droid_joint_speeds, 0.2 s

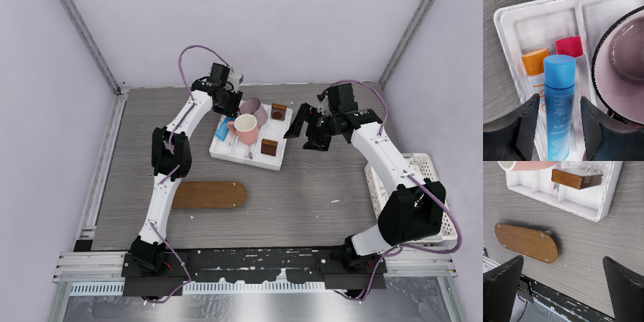R joints 12 85 74 -43 -23 34, 334 -146 196, 44 50 -74, -9 -80 -59, 77. L joints -21 147 139 -47 8 3, 555 69 62, 47 -34 -81, -47 -88 9, 42. Camera -174 14 960, 50 2 -87, -1 -100 -3

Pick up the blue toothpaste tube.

[0.00, 0.00, 0.00, 0.00, 0.00, 0.00, 0.14, 0.00, 0.06, 0.01, 0.00, 0.01, 0.00, 0.53]
